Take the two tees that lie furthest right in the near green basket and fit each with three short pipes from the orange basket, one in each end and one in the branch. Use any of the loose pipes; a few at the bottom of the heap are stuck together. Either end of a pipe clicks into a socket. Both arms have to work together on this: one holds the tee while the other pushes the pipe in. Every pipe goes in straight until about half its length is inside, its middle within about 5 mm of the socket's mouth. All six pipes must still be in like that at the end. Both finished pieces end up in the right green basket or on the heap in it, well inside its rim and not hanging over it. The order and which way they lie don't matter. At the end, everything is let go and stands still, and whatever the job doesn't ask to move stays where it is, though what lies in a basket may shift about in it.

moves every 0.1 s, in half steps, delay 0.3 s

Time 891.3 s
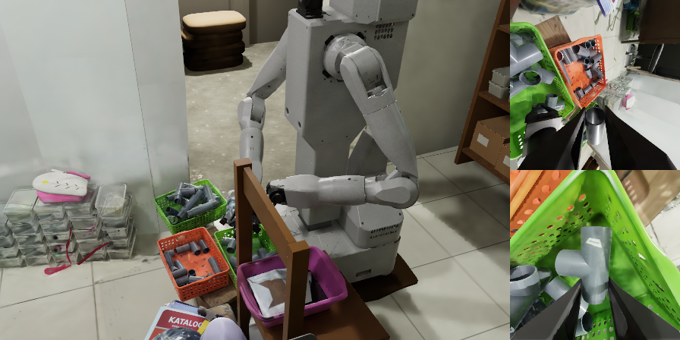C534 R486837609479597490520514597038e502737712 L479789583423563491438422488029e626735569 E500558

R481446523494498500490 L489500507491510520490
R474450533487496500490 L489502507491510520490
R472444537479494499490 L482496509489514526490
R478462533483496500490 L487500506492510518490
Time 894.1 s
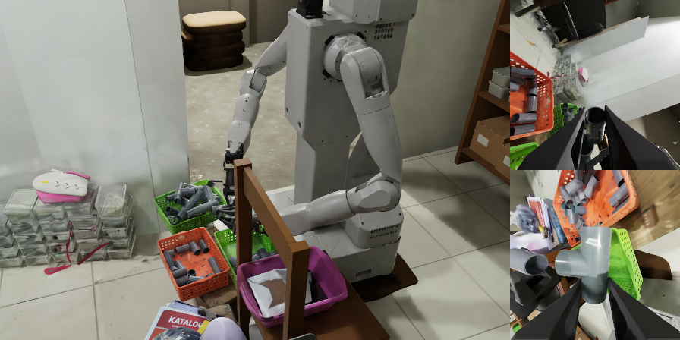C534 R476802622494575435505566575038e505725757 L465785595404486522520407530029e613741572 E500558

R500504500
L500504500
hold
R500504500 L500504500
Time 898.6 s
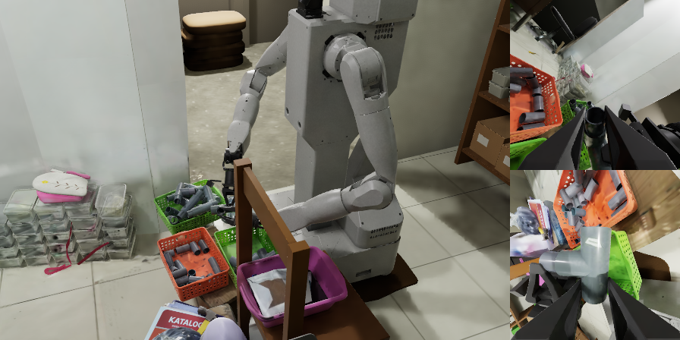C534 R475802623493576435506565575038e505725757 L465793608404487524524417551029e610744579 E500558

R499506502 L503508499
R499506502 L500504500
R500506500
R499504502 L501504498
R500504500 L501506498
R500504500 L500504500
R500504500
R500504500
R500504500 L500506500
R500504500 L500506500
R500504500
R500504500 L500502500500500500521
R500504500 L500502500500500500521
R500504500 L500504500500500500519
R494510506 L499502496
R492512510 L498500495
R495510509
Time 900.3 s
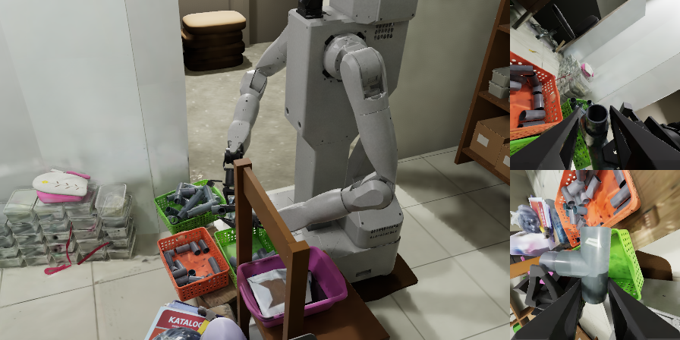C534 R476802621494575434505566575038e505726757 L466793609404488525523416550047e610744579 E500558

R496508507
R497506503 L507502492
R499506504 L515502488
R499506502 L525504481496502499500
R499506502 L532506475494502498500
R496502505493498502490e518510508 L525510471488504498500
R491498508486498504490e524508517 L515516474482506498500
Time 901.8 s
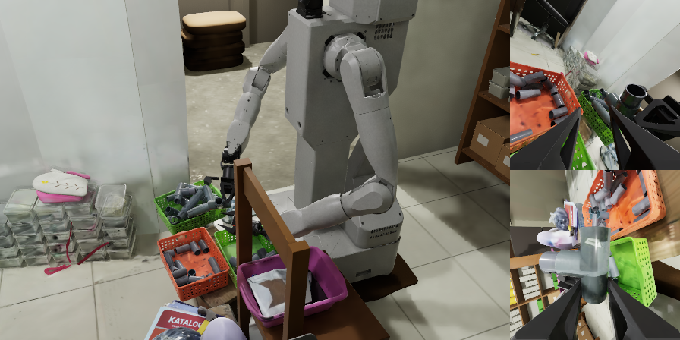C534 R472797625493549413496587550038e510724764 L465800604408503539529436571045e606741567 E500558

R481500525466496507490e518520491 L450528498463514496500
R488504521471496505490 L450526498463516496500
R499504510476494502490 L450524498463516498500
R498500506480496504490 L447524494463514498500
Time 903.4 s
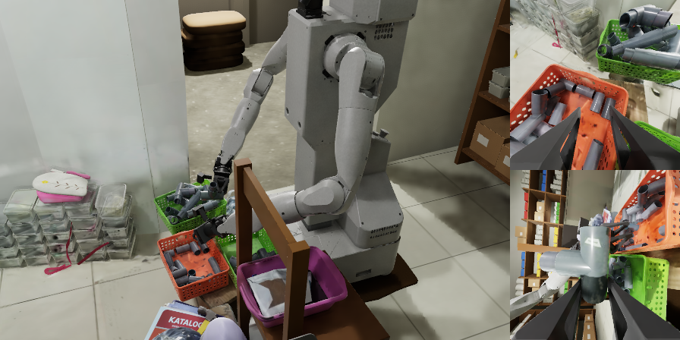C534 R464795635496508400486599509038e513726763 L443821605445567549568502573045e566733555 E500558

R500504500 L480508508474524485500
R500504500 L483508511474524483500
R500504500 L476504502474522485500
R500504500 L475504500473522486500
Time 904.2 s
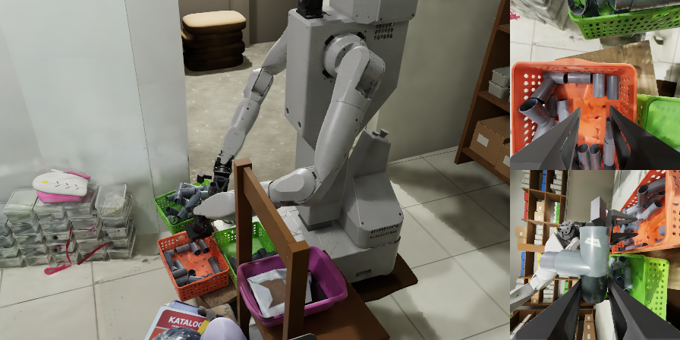C534 R464795635496508400486599509038e513726763 L441827603478593530589507545045e545726556 E500558

R500504500 L490514503496504499500
R500504500 L494518500495506496500
R500504500 L494512500497504497500
R500504500 L490510503
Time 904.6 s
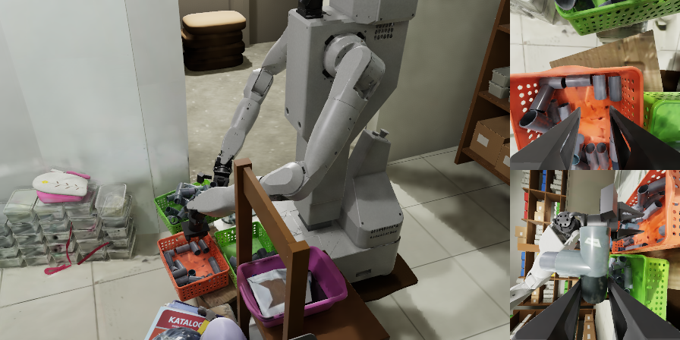C534 R464795635496508400486599509038e513726763 L439830604484596523592506538045e537725561 E500558

R500504500 L491512507
R500504500 L493514508
R500504500 L496512505
R500504500 L499508504
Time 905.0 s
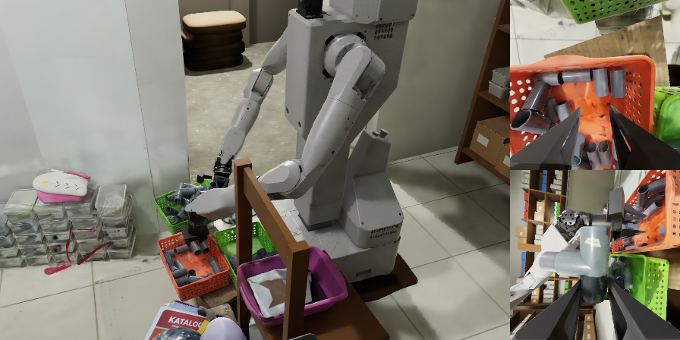C534 R464795635496508400486599509038e513726763 L439833602487597521593504537045e535724563 E500558

L499504504
R500504500 L499504504
R500504500 L497502503
R500504500 L497502503
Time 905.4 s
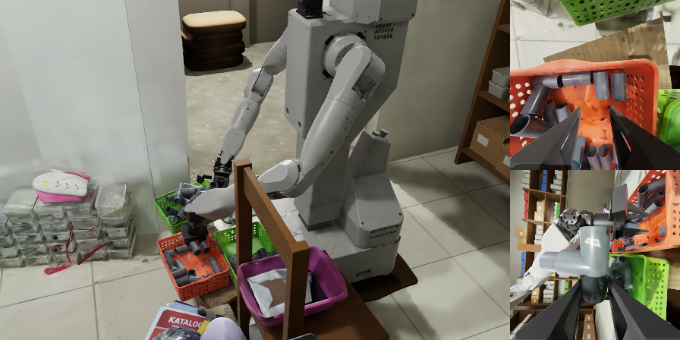C534 R464795635496508400486599509038e513726763 L438834603487597521593504537045e534725564 E500558

R500504500 L499504502
R500504500 L500504500
L500504500
R500504500 L501504498
R500504500 L501504498
R500504500 L500504500
R500504500 L500504500
R500504500 L500504500
R500504500 L502510505498498499460
R500504500 L509516510499494497460
R500504500 L514522520499490496469
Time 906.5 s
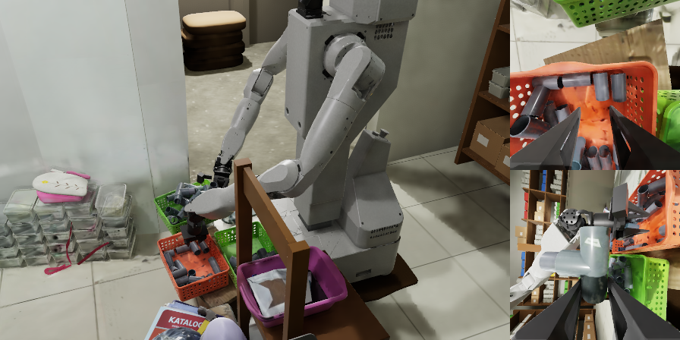C534 R464795635496508400486599509038e513726763 L438834604487597522593504536045e534725565 E500558

R500504500 L522530529500488494489
R500504500 L524534534501488492500
R500504500 L522534533503488492500
R500504500 L514530526501490496500
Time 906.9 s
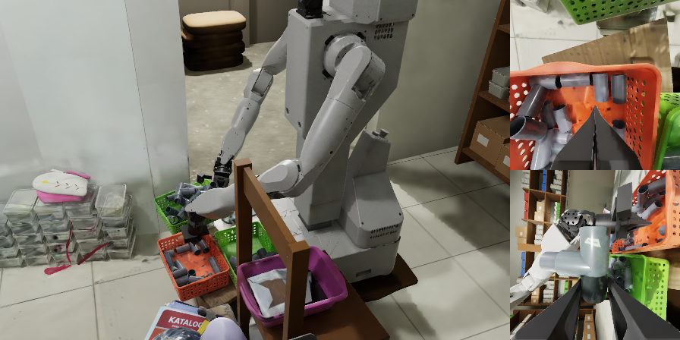C534 R464795635496508400486599509038e513726763 L439836605487597519592504540000e534726567 E500558

R500504500 L511530517501494496500
R500504500 L509530510
R500504500 L504526506
R500504500 L502520507
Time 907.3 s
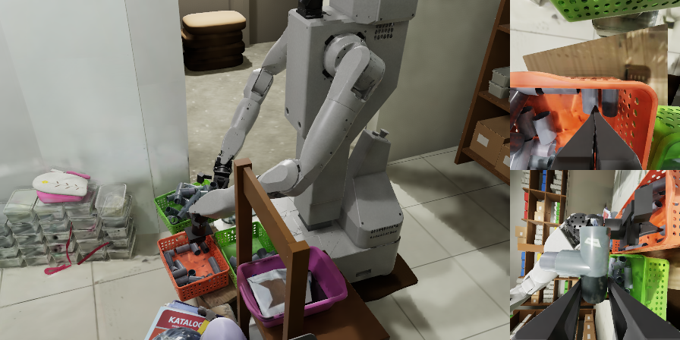C534 R464795635496508400486599509038e513726763 L442841609489598519589501546000e535728572 E500558

R500504500 L504518508
R500504500 L501512504
R500504500 L497506501
R500504500 L490504499
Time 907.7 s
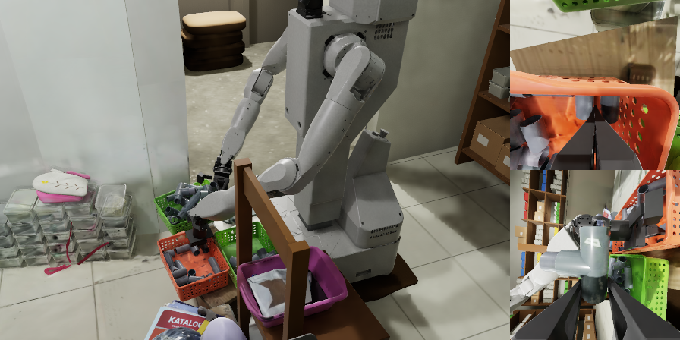C534 R464795635496508400486599509038e513726763 L443845609490598518588500547000e534729575 E500558

R500504500 L485502495
R500504500 L482500496
R500504500 L478498497
R500504500 L480498497
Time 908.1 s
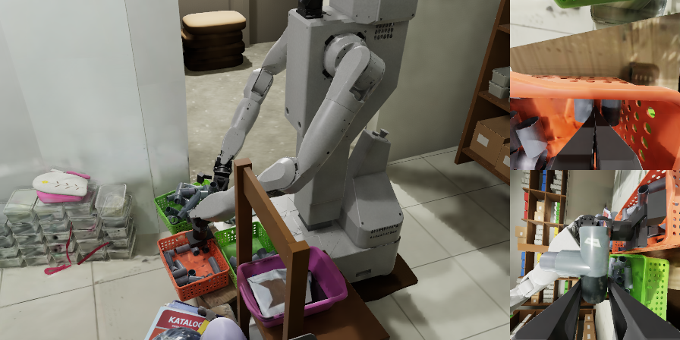C534 R464795635496508400486599509038e513726763 L443846609490598518588500547000e533729577 E500558

R500504500 L484498499
R500504500 L491494501
R500504500 L496490501
R500504500 L499482496500498500540
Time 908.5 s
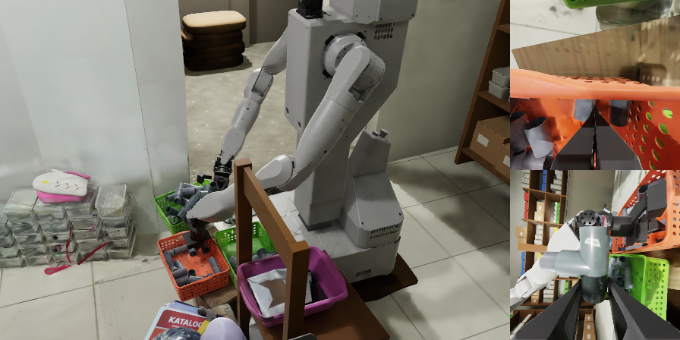C534 R464795635496508400486599509038e513726763 L440846608490598518588500547000e531729579 E500558

R500504500 L498476495500498500540
R500504500 L496478480500498500536
R500504500 L495478473500498500516
R500504500 L493482470
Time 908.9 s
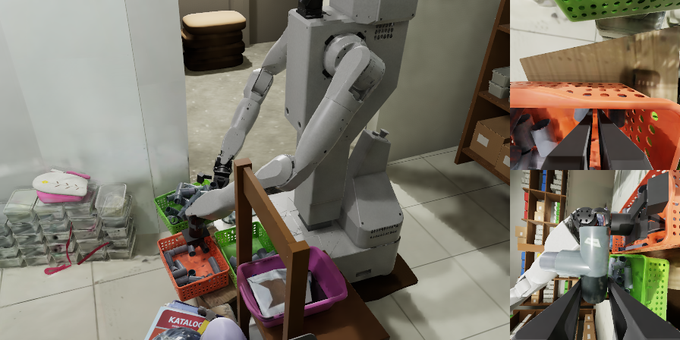C534 R464795635496508400486599509038e513726763 L439843610490598519589500546018e531728578 E500558

R500504500 L493488470
R500504500 L495494484
R500504500 L498498495
R500504500
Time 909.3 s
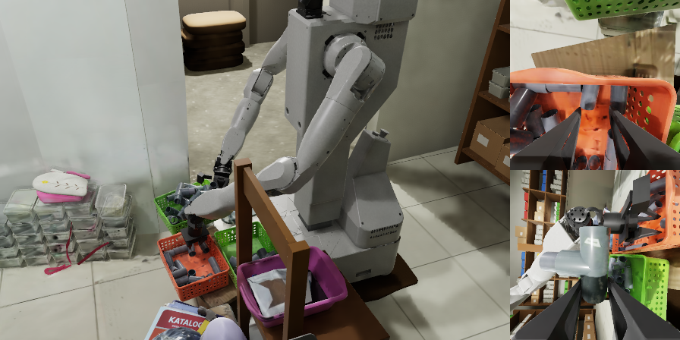C534 R464795635496508400486599509038e513726763 L438839606490598519589501546043e532727573 E500558

R500504500
R500504500
R500504500
R500504500 L499502497
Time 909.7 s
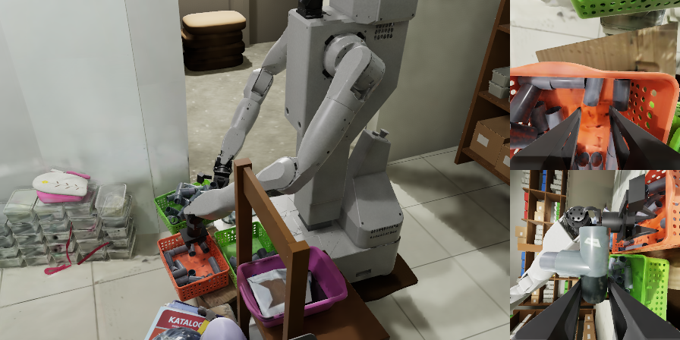C534 R464795635496508400486599509038e513726763 L438839605489598519589501547043e532727572 E500558

R500504500 L499502497
R500504500 L499504497
R500504500
R500504500
R500504500
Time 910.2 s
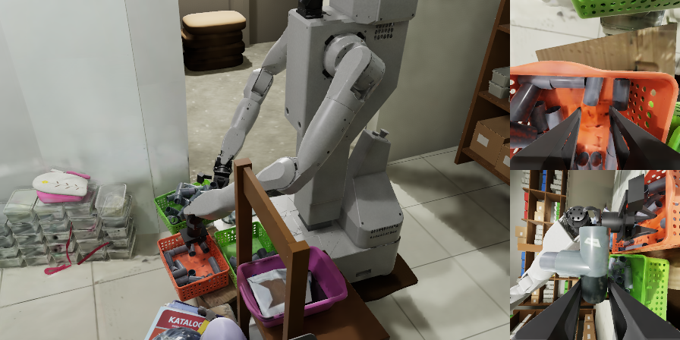C534 R464795635496508400486599509038e513726763 L438838605490598519588500547043e532726572 E500558

R500504500
R500504500 L497506501501508503500
R500504500 L496508501501516504500
R500504500 L492510499499524508500
R500504500 L491514497497526509500
R500504500 L492518497497522508500
R500504500 L492520504498518506500
R500504500 L493522508499512504500
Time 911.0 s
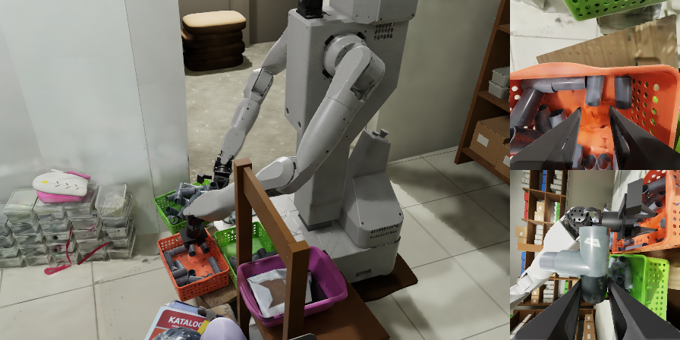C534 R464795635496508400486599509038e513726763 L437839604488597521593503537043e531726571 E500558

R500504500 L494524511499506502500
R500504500 L497526509
R500504500 L497528509
R500504500 L499528508
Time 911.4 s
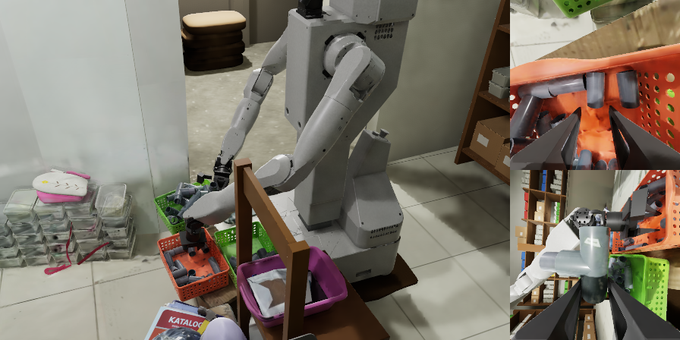C534 R464795635496508400486599509038e513726763 L436843603488597521596506528043e529725574 E500558

R500504500 L501526511
R499504502 L501522511
L501520511
L501514509499502502460
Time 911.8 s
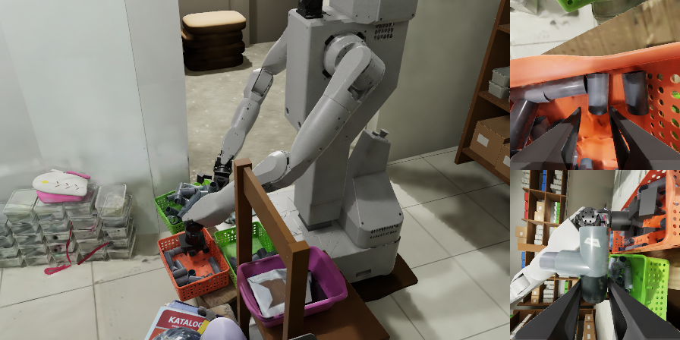C534 R464795635496508400486599509038e513726763 L435846603487597521596507527043e527726580 E500558

L502510507499502502460
R500504500 L503508503500500500470
L504508506500500500470
L505508504500502500470
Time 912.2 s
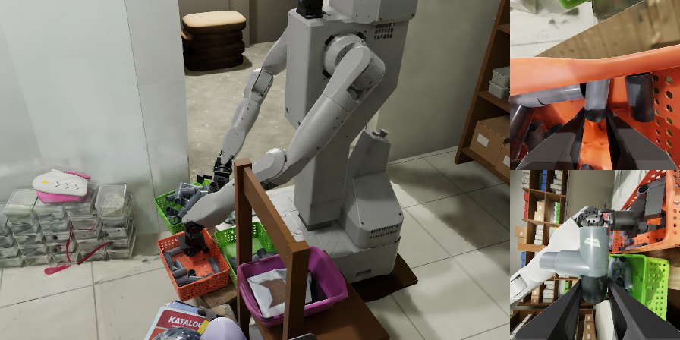C534 R464795635496508400486599509038e513726763 L434848603487597520596507527030e525726584 E500558

R500504500 L506500502
R500504500 L505490504
R500504500 L504470506
L504454501
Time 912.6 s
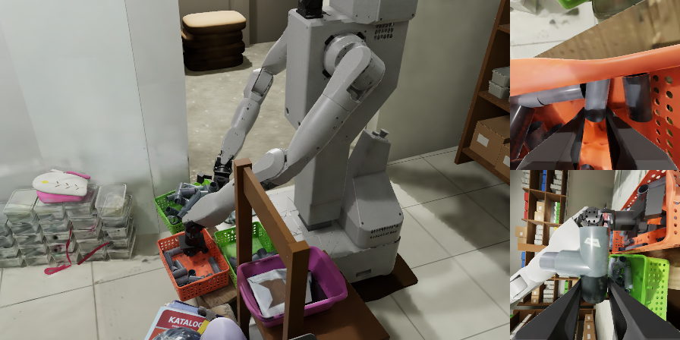C534 R464795635496508400486599509038e513726763 L434848603487597520596508527030e525726583 E500558

R500504500 L503438497
R500504500 L501430492
R500504500 L495442490
R500504500 L497442490504496501490
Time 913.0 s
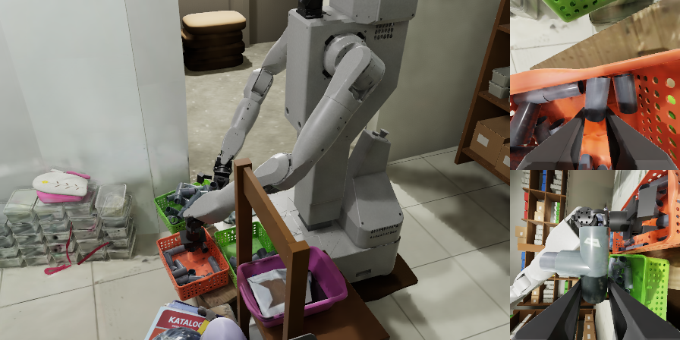C534 R464795635496508400486599509038e513726763 L436842606487597521596507526030e529725575 E500558

L506436494507492498490
R500504500 L510452497505494498490
R500504500 L515466493510490495490e527506471
R500504500 L520466498515484493490e534510474
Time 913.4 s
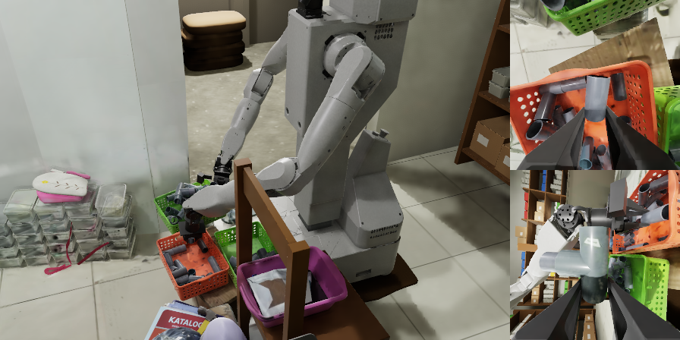C534 R464795635496508400486599509038e513726763 L436830606487597522596507527030e532723564 E500558

R500504500 L536472512524480491490
R500504500 L549490513525478488490
R500504500 L555500513528474486490
R500504500 L553502512528474486490
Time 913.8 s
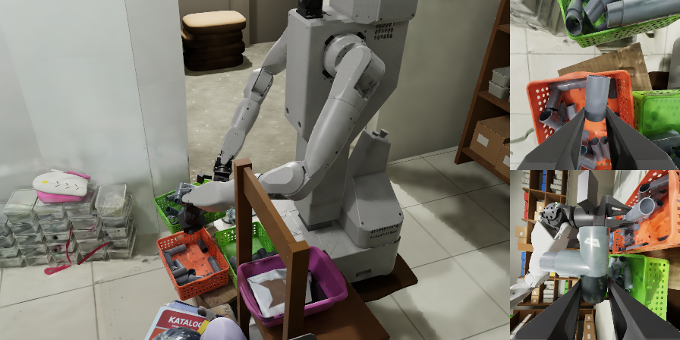C534 R464795635496508400486599509038e513726763 L437819607486594531593502536030e538723557 E500558

R500504500 L553500512530474487490
R500504500 L550496513530474487490
R499504502 L550496515530474487490
R500504500 L552498516528476486490
